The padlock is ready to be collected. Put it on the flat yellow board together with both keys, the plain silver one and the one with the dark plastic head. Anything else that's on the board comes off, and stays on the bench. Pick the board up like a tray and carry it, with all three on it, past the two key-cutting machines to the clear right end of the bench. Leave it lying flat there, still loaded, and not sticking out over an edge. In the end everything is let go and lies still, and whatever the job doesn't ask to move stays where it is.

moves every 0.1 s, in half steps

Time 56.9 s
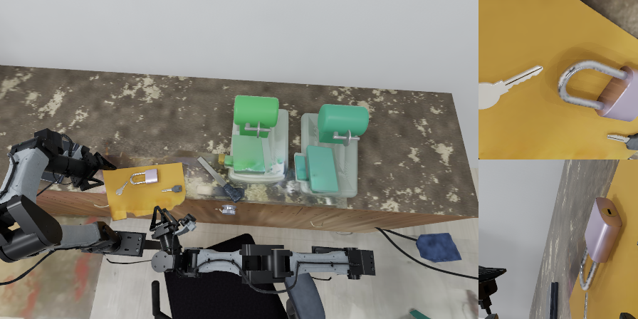C569 R428723290464509593520598498050 L379714315548587504565461565070

R494552475500504519500 L454440487524480475500
R496542479500502514500 L456444497527486483500
R493518485500502512500 L467456507526494493500
R493512485500500512500 L469462508522496498500
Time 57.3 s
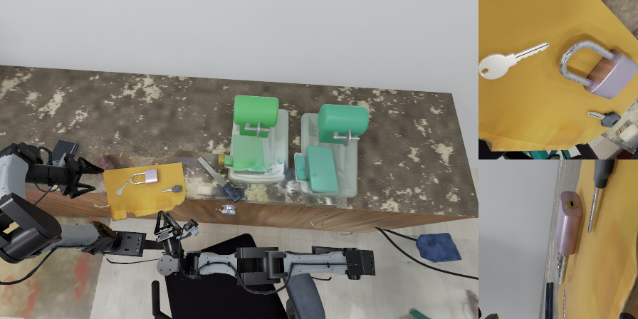C569 R429731288466507594514599498050 L375710311558580511553452570070

R493510485499500513500 L472464504521496499500
R495516484499500510500 L469466503519494500500
R495516484499498510500 L472468504517494501500
R493516485501498509500 L473468505517496504500
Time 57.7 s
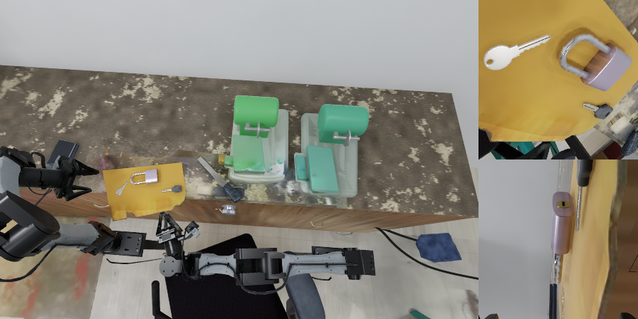C569 R429734287466506594510600498050 L372708309562578513548449571070

R493512485500498507500 L472468504517496504500
R493514485500498507500 L472470504517496504500
R493512485500498507500 L472470504517494504500
R491506486500498507500 L478474507516496506500
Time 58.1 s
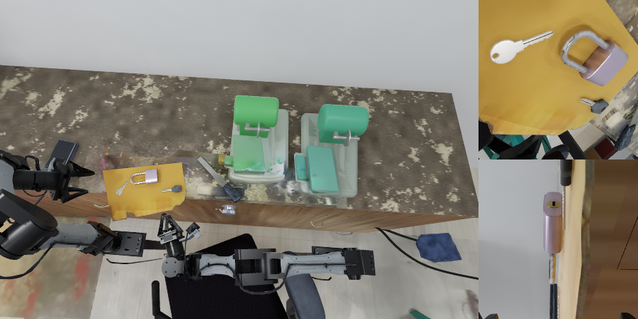C569 R429737286466505594507600498050 L370707308563576515545448572070

R492502488 L482474509516498506500
R491496489 L485476510514498508500
R491494489 L484476512514498508500
R489496490 L486476511515496509500
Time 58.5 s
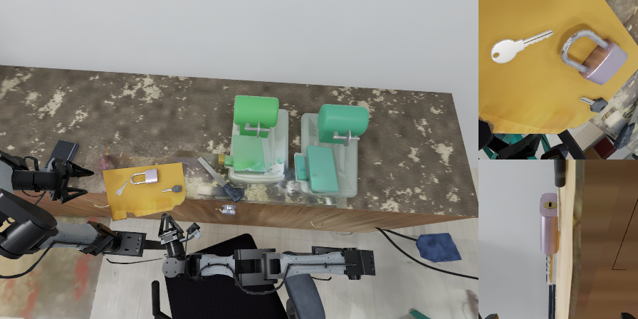C569 R430737286467505594507600498050 L369706308564576515545447572070

R489496490 L486476511515496509500
R492498491 L490480506511498507500
R496500493 L494484506509500506500
R496502498 L497490502506500506500
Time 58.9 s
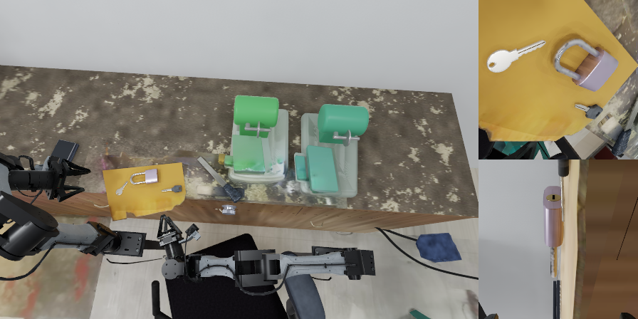C569 R429737285466504594505600497050 L368704309562576519546445570070

L498494501
hold
hold
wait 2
R490500514502498499500
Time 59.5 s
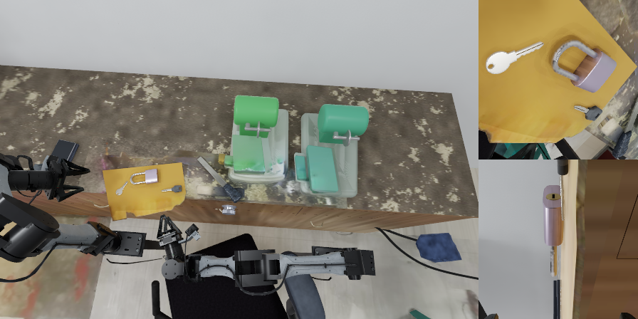C569 R428737285466504594504600497050 L368704309561577520547445569070

R482502528502496499500
R473504543501492497500
R469508553501490494500
R469506560500490496500
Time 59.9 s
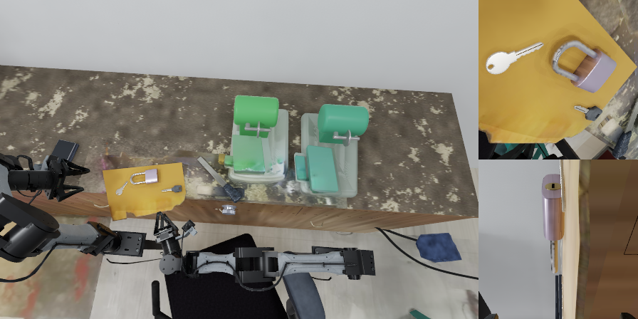C569 R424737289463504593504600498050 L368704309561577520547445569070

R479504542500492496500
R480504529501492497500
R480502525500492500500
R482506523501492497500
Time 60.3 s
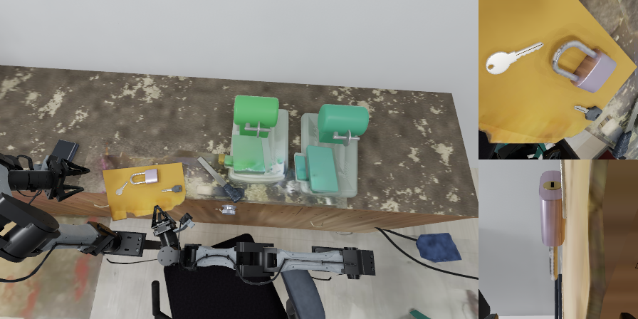C569 R421737293460504592504600498050 L368704309561577520547445569070

R484506524501494497500
R488506529
R489504528
R488504526500496496500
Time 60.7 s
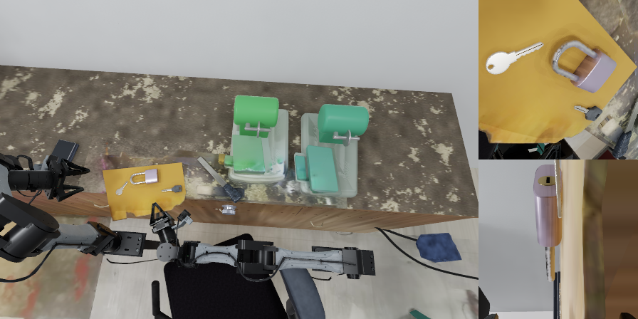C569 R419738296458504591504600498050 L368704309561577520547445569070

R490504525
R494502520
R498502515
R499504513
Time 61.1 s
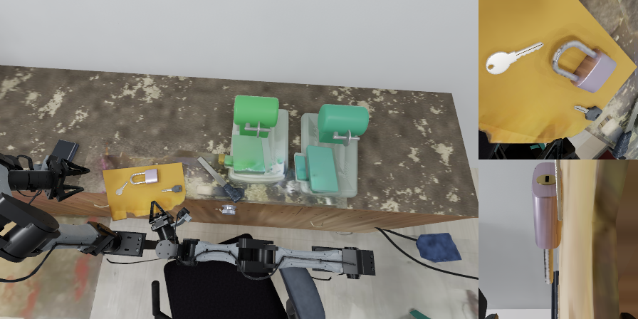C569 R418738297457504590505600498050 L368704309561577520547445569070

R499504510
R500504512
R500504512
R499504510
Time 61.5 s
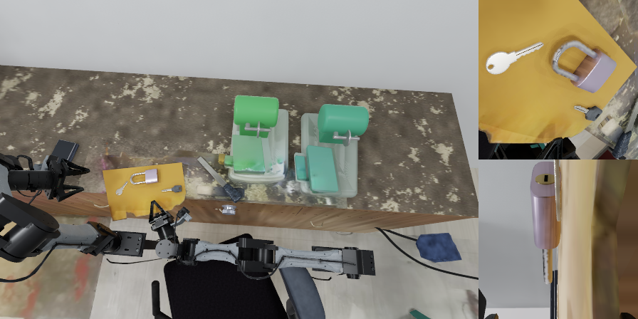C569 R418738298457505590506600498050 L368704309561577520547445569070

R501502509
hold
hold
hold
hold
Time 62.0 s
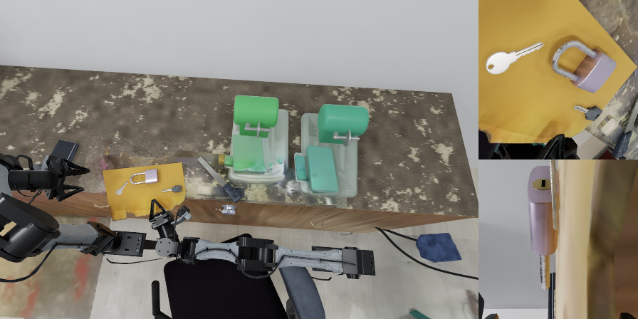C569 R418738299457505590506600498050 L368704309561577520547445569070

R501500497500500500460
R501500497500500500460
R501500497500500500471
R501500497500500500489
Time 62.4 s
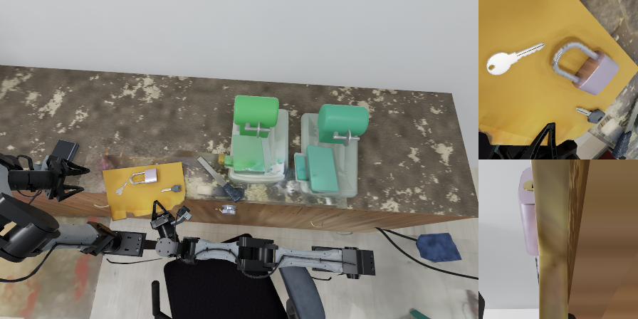C569 R418738299457505590505600497004 L368704309561577520547445569070

hold
hold
hold
hold
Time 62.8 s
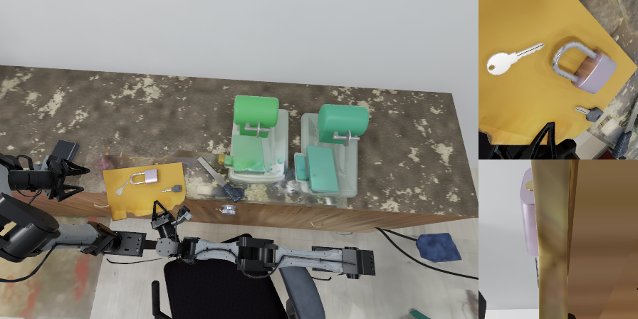C569 R418739299457505590505600497004 L368704309561577520547445569070

hold
R500496500
R501496502
R501496502
R498496501
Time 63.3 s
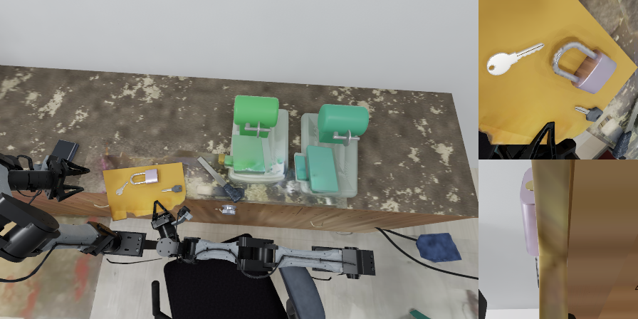C569 R419739299457505590504600497004 L368704309561577520547445569070

R498496501
R497494499
R498494501
R498494501
R498494501
R497494499
R497494499
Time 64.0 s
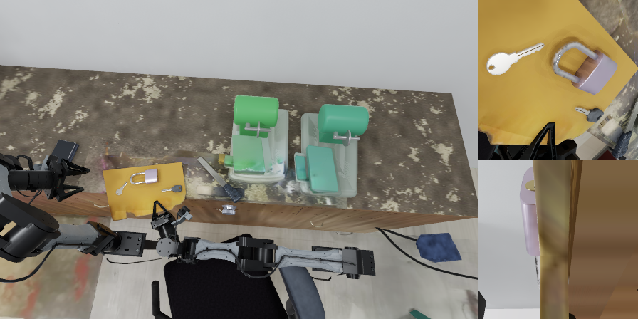C569 R418738299457505590506600498004 L368704309561577520547445569070

R499496498
R500498500
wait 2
R500488500
R500474500
R513460506499502503496
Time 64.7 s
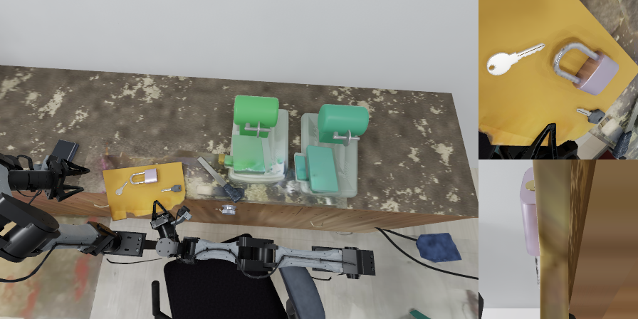C569 R419738299457505590507600498004 L368704309561577520547445569070

R527446513499504503496
R547416522500510504496
R562386534500514507496
R568356544499518510496
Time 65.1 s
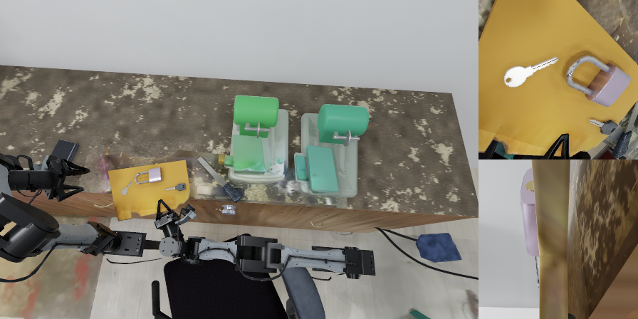C569 R425733300458508590515599498004 L368704309561577520547445569070

R552370541499518517496
R549348540500518526496
R550326530500518531496
R536340520500514533496
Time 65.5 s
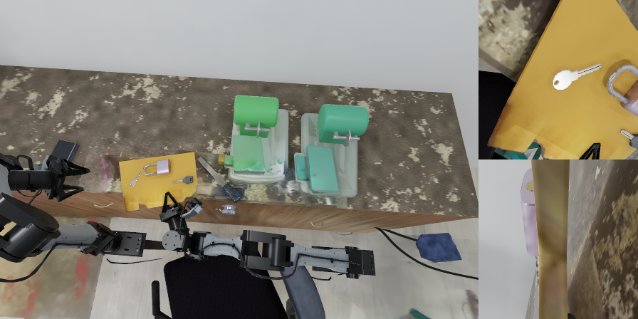C569 R432724304464510593522597498004 L368704309561577520547445569070

R520354513500512538496
R530346517499512536496
R546334520499512532496
R543348520498512534496
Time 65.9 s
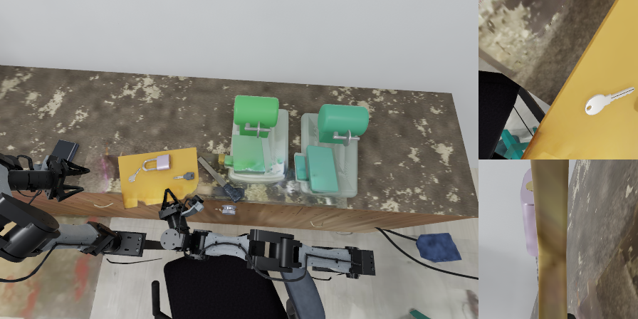C569 R435713305465510593523597498004 L368704309561577520547445569070

R531358518500512540496
R538346519499512539496
R561344525500512533496
R557358523498512534496
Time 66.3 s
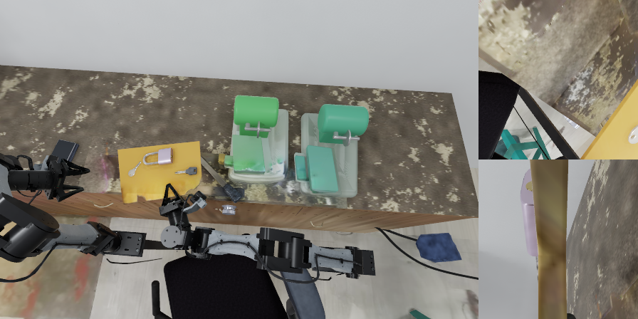C569 R439703307467510594523597498004 L368704309561577520547445569070

R570336532501514539496
R556364524500512538496
R565378525501512535496
R577390527500512533496
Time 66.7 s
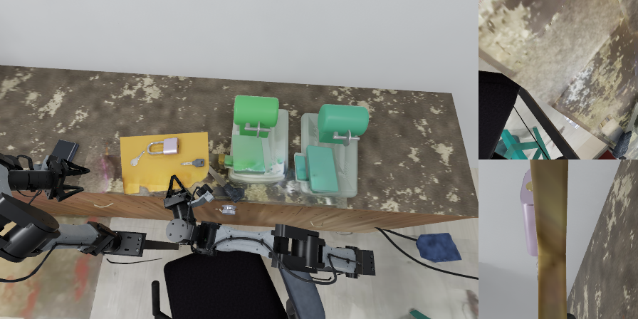C569 R446692310470508595520598498004 L368704309561577520547445569070

R587392532499512532496
R595392537500512533496
R598392539502512537496
R596400536502512537496
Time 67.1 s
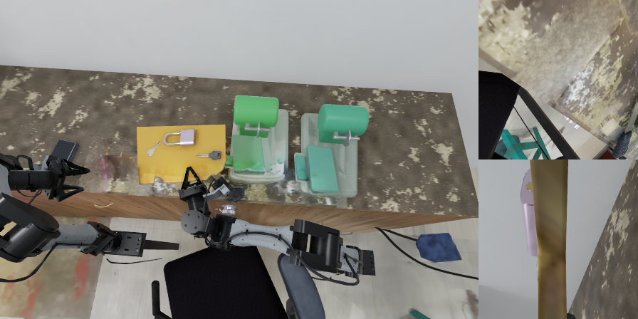C569 R459686316475509596521598496004 L368704309561577520547445569070

R595414534501510535496
R594426533503508534496
R593430531504508536496
R592434534503508534496
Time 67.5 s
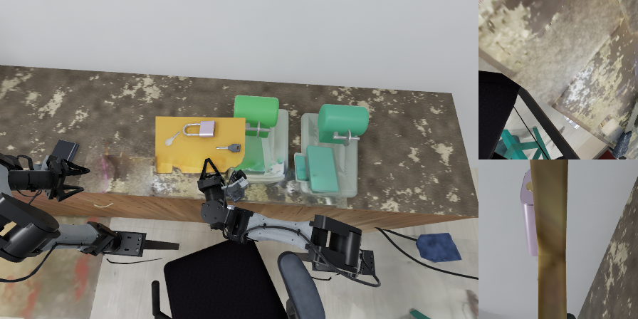C569 R473684322480509598520598495004 L368704309561577520547445569070

R591436532503508534496
R591434532505508535496
R592434529506508536496
R592438529505508535496
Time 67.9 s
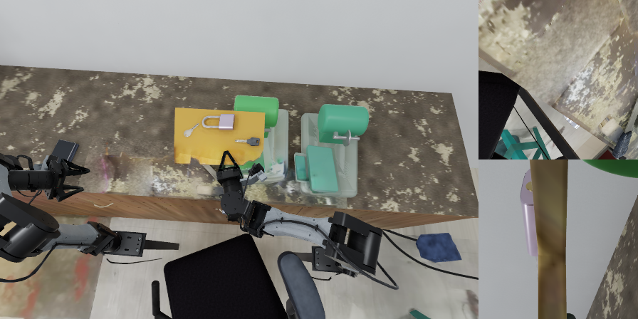C569 R487683327485509598519598494004 L368704309561577520547445569070

R591442528506508532496
R592442525506508532496
R592444522507508533496
R591444520507508533496
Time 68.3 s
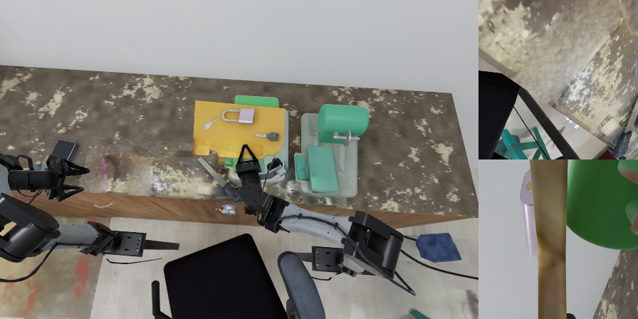C569 R502682332490510599519598492004 L368704309561577520547445569070

R592444518509508532496
R592446515509508532496
R593450512509508532496
R594452509509508530496
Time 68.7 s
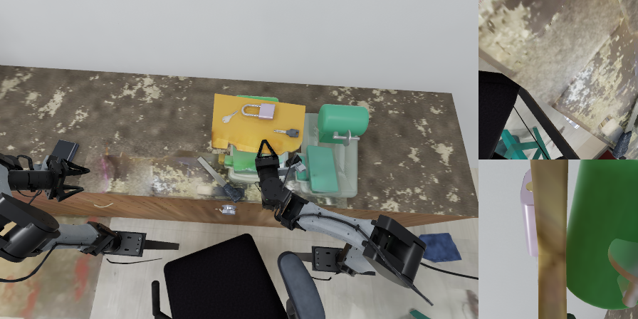C569 R516681335494510599517598492004 L368704309561577520547445569070

R594456507509508530496
R592458503511508529496
R591462501510508527496
R591464497509508525496
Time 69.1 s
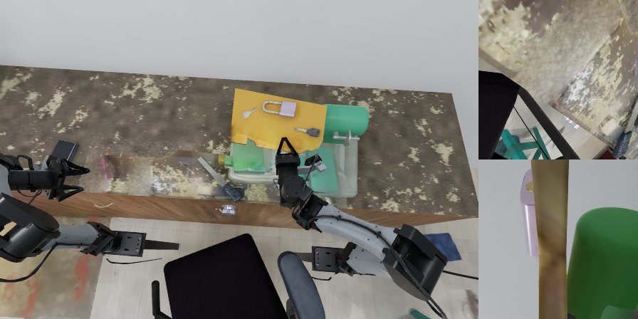C569 R531680337500509600514599491004 L368704309561577520547445569070

R591464497509508525496
R591466494511508524496
R590468493511508524496
R586466490512508523496
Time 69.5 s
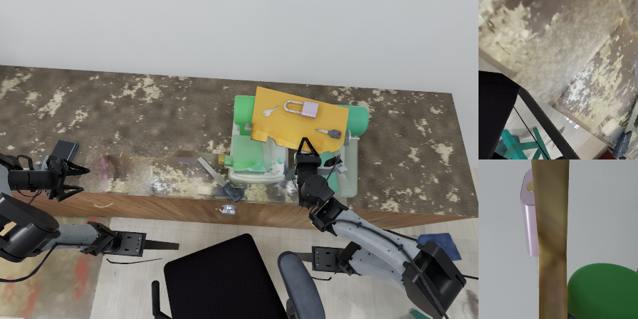C569 R547679336506510599513599490004 L368704309561577520547445569070

R585466489512506523496
R586466490514506522496
R583466490514506522496
R581466489514504522496
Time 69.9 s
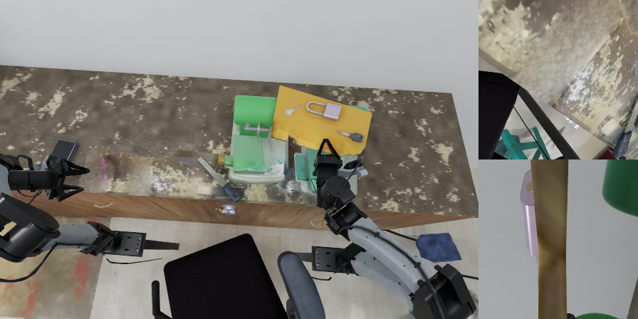C569 R563680335513511599512599488004 L368704309561577520547445569070

R580466487516500521496
R576464485516498521496
R572462483517496520496
R568460480517494520496
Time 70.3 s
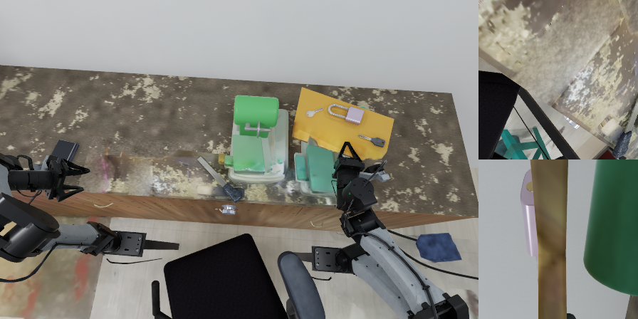C569 R579680333518513598510598485004 L368704309561577520547445569070

R565460480519492519496
R563460476521490518496
R559460474521490518496
R554460473521488515496
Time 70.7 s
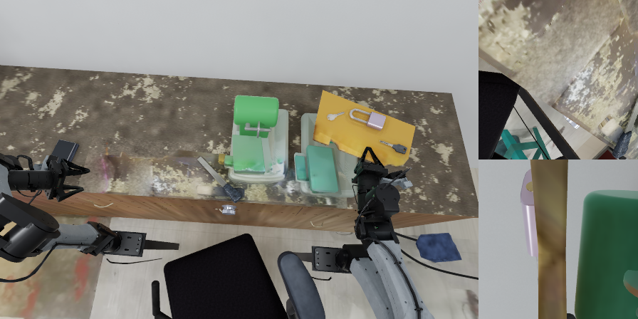C569 R595681329521513597506599485004 L368704309561577520547445569070

R550460471520486513496
R548460467521486510496
R545460467521484510496
R541460464521484508496
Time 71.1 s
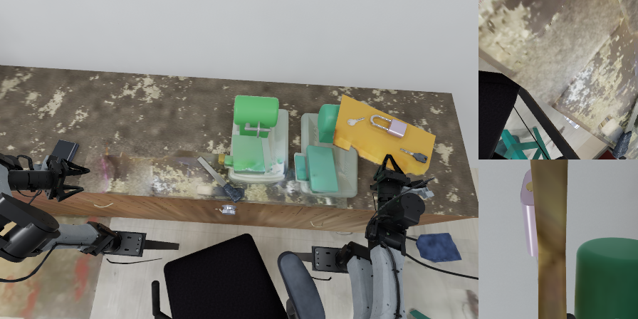C569 R609681323524513596502599486004 L368704309561577520547445569070

R539462461519482507496
R536464460518482505496
R535464461518480503496
R533466462517480501496
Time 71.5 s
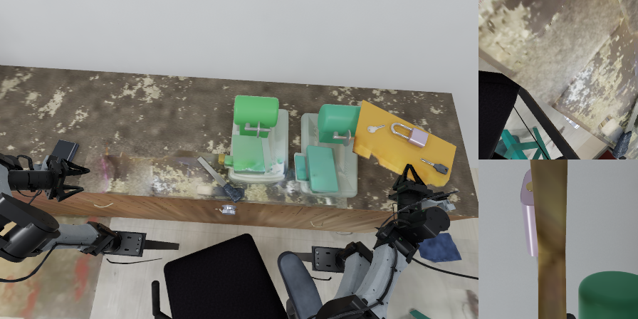C569 R622681315526511596500599489004 L368704309561577520547445569070

R533472462514480500496
R535476461511480502496
R537476462510482501496
R537472462511482498496
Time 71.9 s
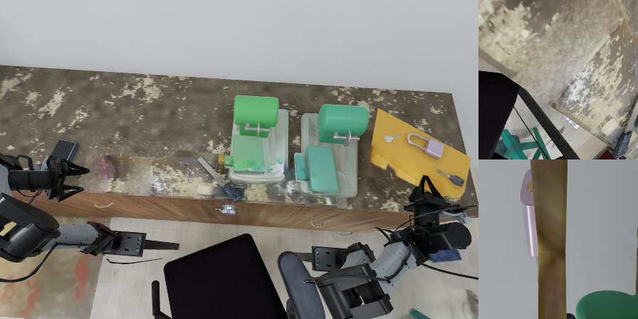C569 R633683307526510596497600491004 L368704309561577520547445569070

R541464464511484495496
R546460464510484494496
R550460463508486495496
R552470462507488493496
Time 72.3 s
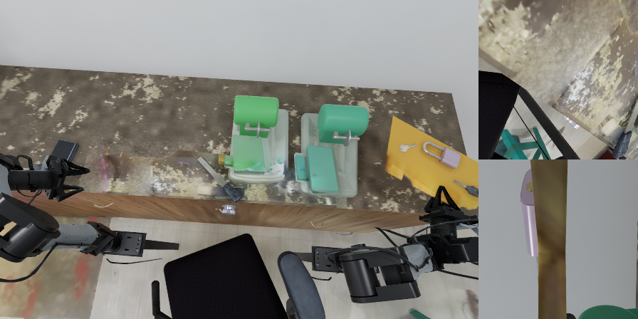C569 R644684299526508596496600493004 L368704309561577520547445569070

R552484462507488493496
R552494462506488494496
R547512466504490500496
R543524468502490499496
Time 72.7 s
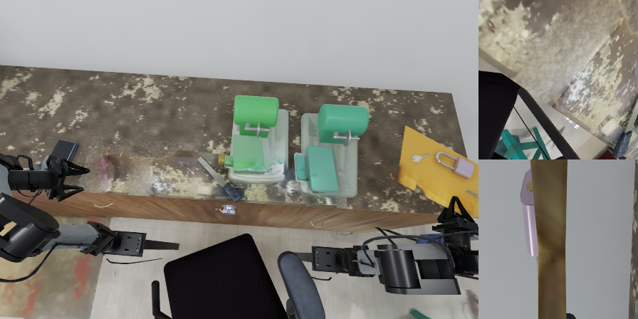C569 R654689292525506597498600495004 L368704309561577520547445569070

R540530470502490499496
R532540475500492496496
R523548481501492494496
R516554485500492493496
